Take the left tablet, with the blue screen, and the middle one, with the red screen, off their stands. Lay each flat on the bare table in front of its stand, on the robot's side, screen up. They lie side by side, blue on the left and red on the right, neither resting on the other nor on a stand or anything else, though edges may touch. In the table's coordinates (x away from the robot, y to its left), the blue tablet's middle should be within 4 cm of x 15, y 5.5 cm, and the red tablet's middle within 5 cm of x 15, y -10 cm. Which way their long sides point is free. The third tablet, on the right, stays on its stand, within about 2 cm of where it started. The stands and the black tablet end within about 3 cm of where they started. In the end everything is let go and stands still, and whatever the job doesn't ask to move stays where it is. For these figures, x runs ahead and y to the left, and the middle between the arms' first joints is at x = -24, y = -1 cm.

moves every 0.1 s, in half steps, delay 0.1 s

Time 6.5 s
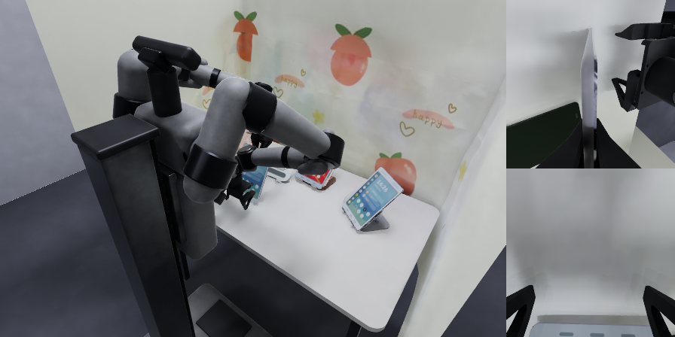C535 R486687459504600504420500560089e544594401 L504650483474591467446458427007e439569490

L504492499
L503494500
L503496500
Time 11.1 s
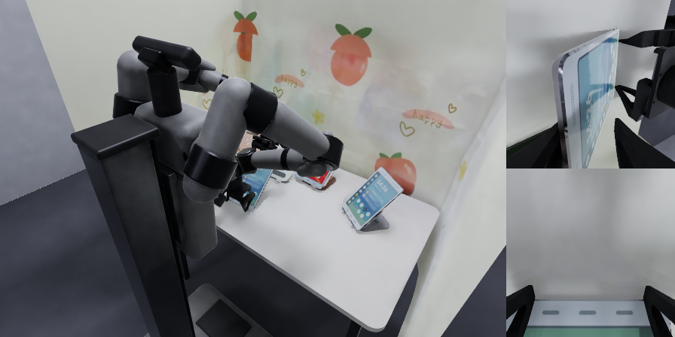C535 R486689459504600505420500560090e543595402 L506661485471587460448451430046e448573488

L506552511500502503522
L508552506498502501515
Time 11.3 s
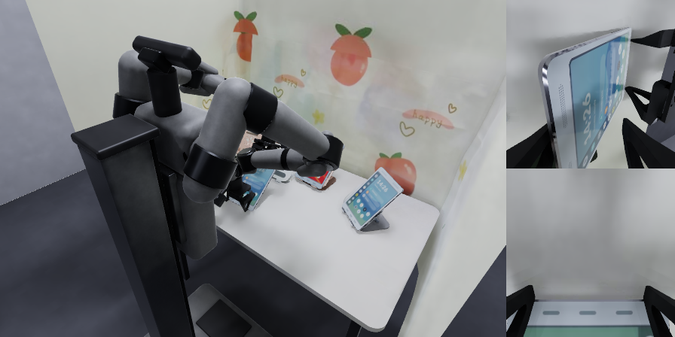C535 R486689459503600505420500560090e543595402 L507665487471587461448451430059e450576487

L505552503498502501522
L504554502498502501514e525526490
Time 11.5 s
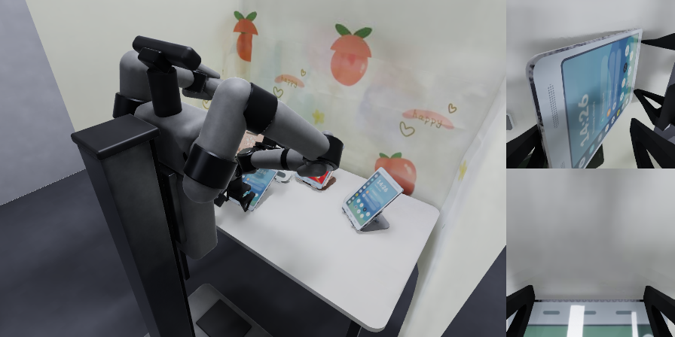C535 R486689459503600505420500560090e543595402 L508670488471587460448451430073e452579486

L503552500500502500517e524524488
L500552497501502502510
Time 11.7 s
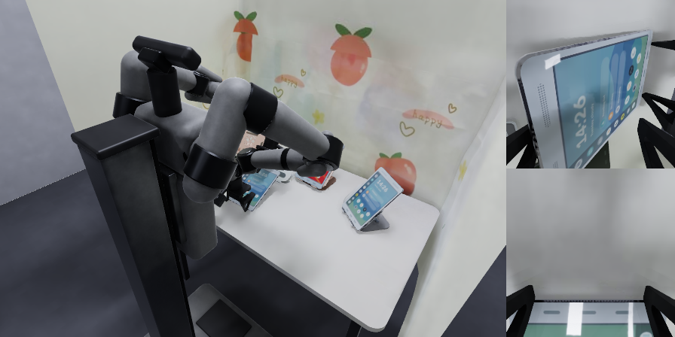C535 R486689459503600505420500560090e543595402 L509674489471587460448451430083e454581486

L500550497500502503506
L500554497
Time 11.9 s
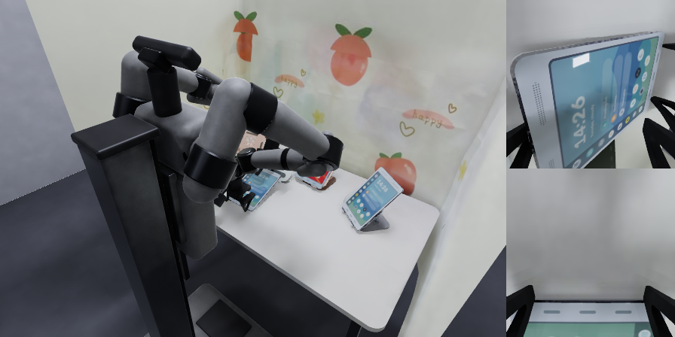C535 R485689459503600505420500560090e543595402 L510677490471587460448451430089e455583485

L503540500503502497500
L508524506508502494500
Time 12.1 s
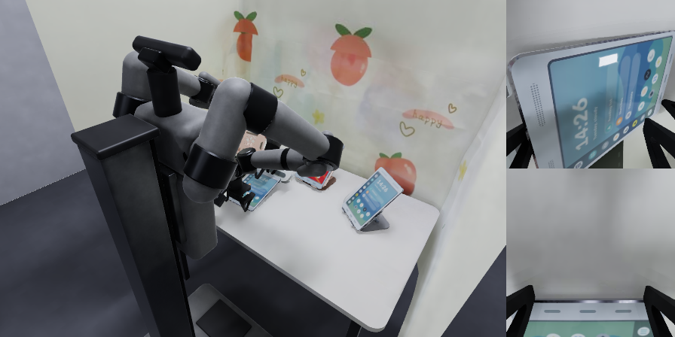C535 R485689459503600505420500560090e543595402 L510682490471587461448452430089e456586484

L510514512512502493500
L511512517514502491500
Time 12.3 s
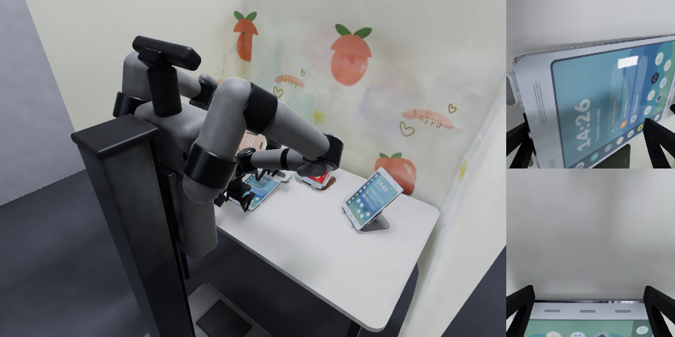C535 R485689459503600505420500560090e543595402 L512683491474590464446456429089e457586484

L498482517509502495500
L482452525504504499500
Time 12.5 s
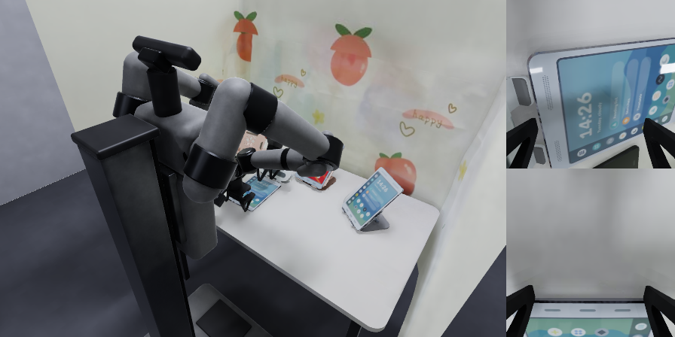C535 R485689459503600505420500560090e543595402 L513682492476591467443459428089e455585485

R504500505 L464438538505524496500
R506498511 L451444541505544491500
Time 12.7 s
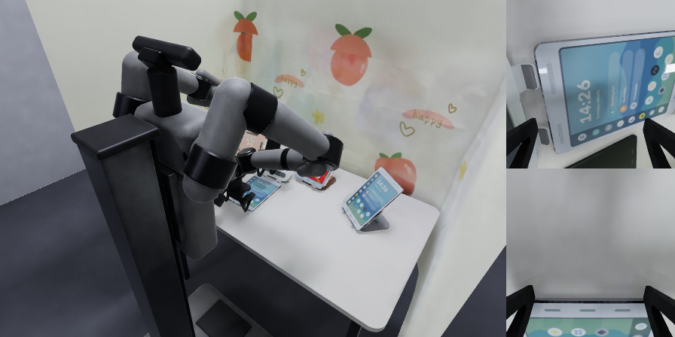C535 R485689459503600505420500560090e543595402 L512674496477593470438462431089e452580486

R510498512 L437458540505554488500
R511496517 L431464545505552488500
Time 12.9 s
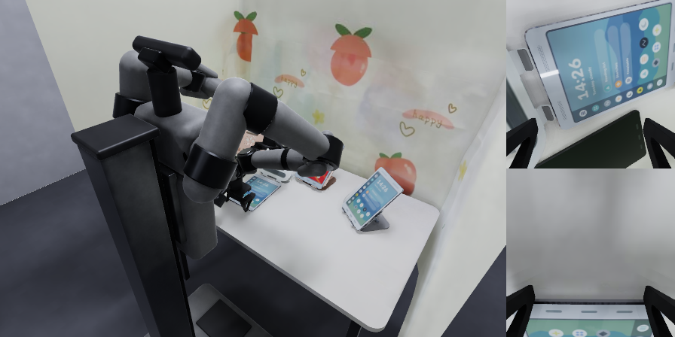C535 R486689459503600504419501559090e543595402 L507670498477594475424466445089e445575488

R514468504 L427466547508552488500
R515440490 L429468546510552487500
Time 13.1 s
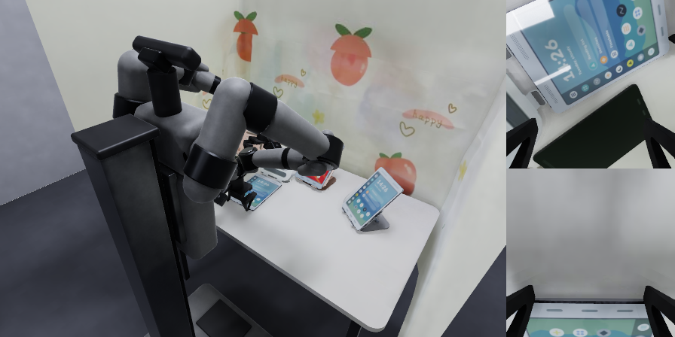C535 R487688460504600504420501559090e544593401 L501666502477595481413471460089e438570489

R535406479503516500500 L427472537507552486500
R556392474503530500500 L426474536505552488500
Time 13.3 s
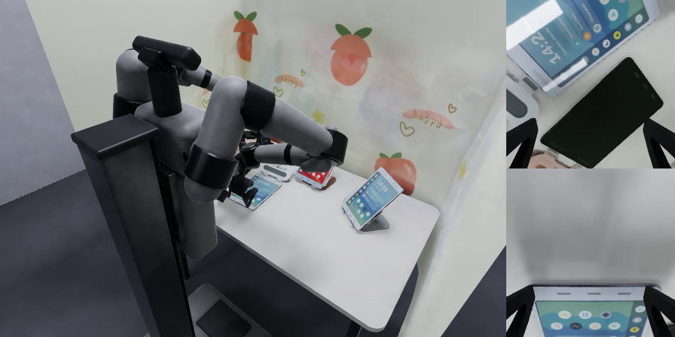C535 R489679458502600505421499561090e547587397 L496662505480597487405477477089e431565489

R587396485506546501500 L422476531505552488500
R601406494507556499500 L421478527507552486500
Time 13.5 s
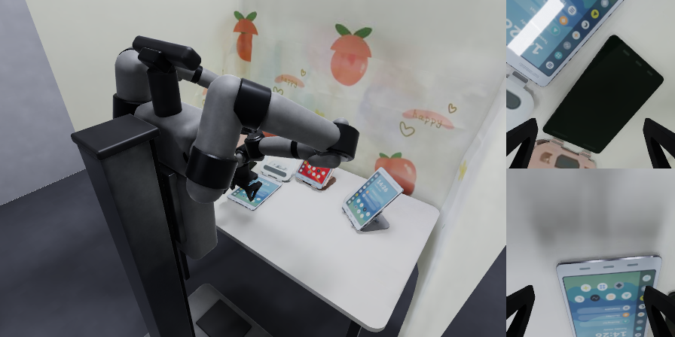C535 R495668456502600506431497572090e549580389 L489659509483598492402483496089e425561488

R613420508507560499500 L418480516506552485500e420476485
R613430520507558502500 L417482509504552486500e422478481
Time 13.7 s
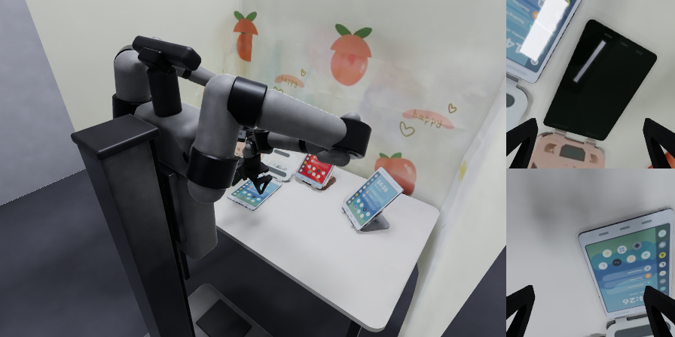C535 R504662456503600508443495582090e550575383 L484657510486599496401487510089e419559487

R617446541508558501500 L418488492503550487500
R615458550507558502500 L421492477504550486500
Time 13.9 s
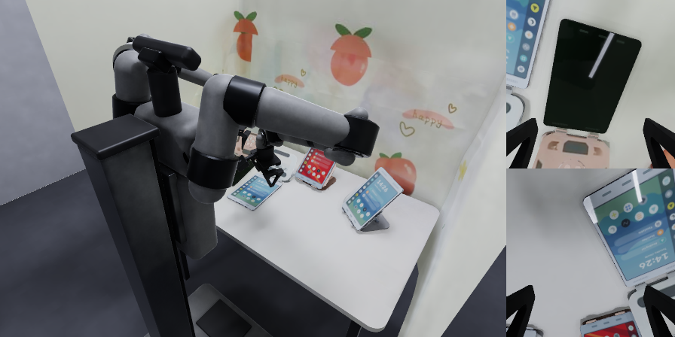C535 R518653460505599510465492593090e550571377 L475654511493600500406493532089e410556485

R611470561507558502500 L436502457503550487500
R607476570507558502500 L445510449504548489500
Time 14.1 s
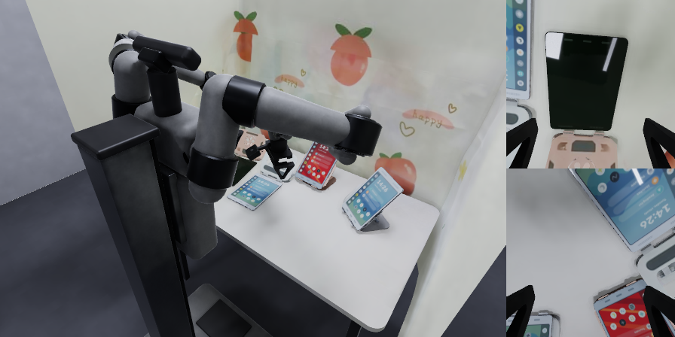C535 R527650465506599512480489597090e551570377 L470653508498600502411497545089e406554483

R595490574504556505500 L466514456502534493500
R583490584507554505500 L478512467499522496500
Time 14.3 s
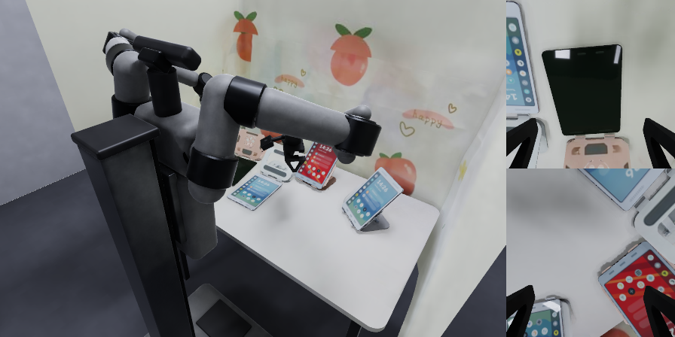C535 R542647474510599513506486599090e551572381 L466654501503600503420500561089e401553480

R578496591508554506500 L487510487500510497500
R575500594506554508500 L490508491
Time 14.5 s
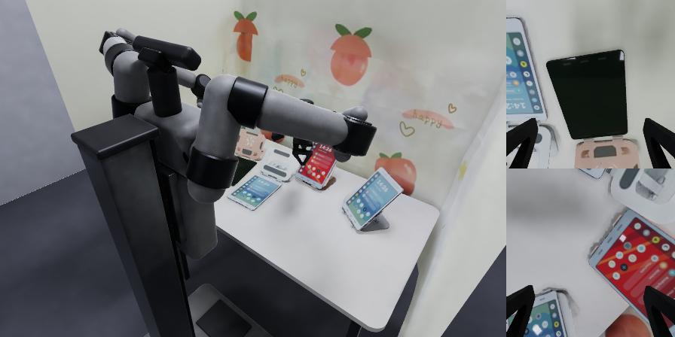C535 R552646483512598515525482595090e551575388 L466654501504600504423501564089e400553479

R572502596506554508500 L491508492
R566502601507554505500 L493508495
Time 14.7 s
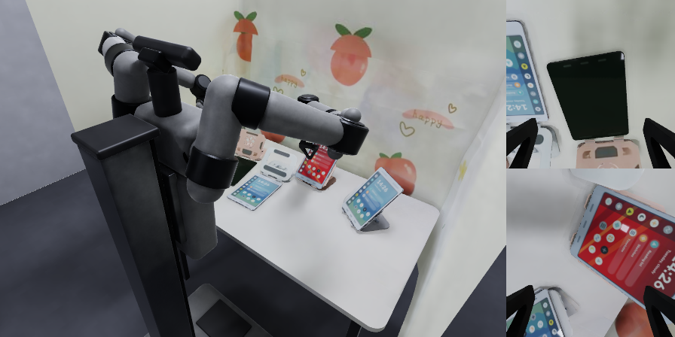C535 R562645492513598515545481587090e549579397 L465654501504600504423501564089e399553479

R559502602507546505500 L493508495
R553502599507538505500 L493508495
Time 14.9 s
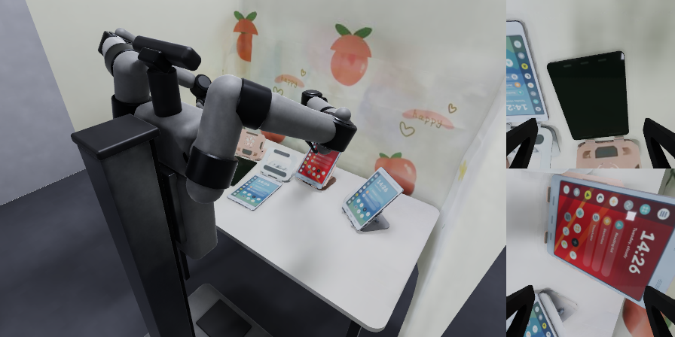C535 R568645499515598515557479580090e546581404 L465654501504600504423501564089e399553479

R532502573504520505500 L493508495
R508504550 L497504497
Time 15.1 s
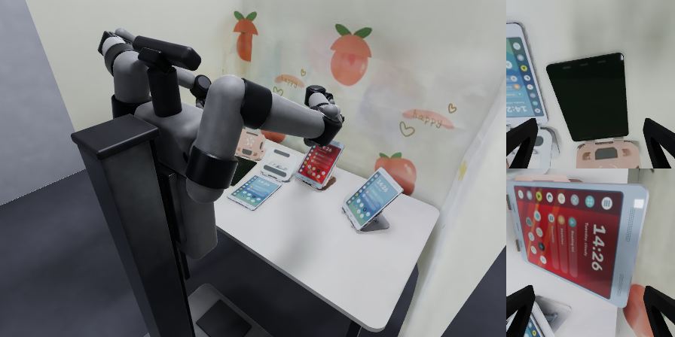C535 R577645508516598515568478570090e540583416 L465655500504600504423501564089e399553479

R494502531
R492502512
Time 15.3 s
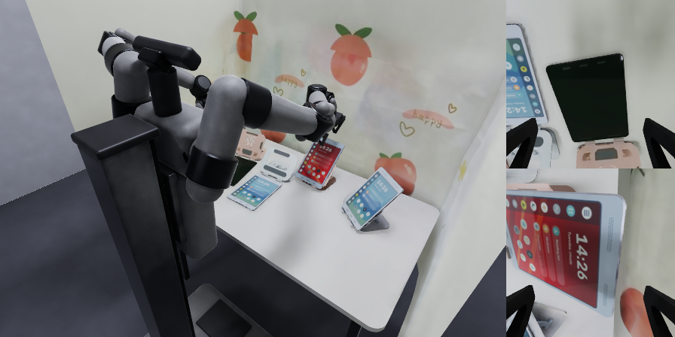C535 R576646511515598515567479571090e538583420 L465655500504600504423501564089e399553479

R493500504
R494500502
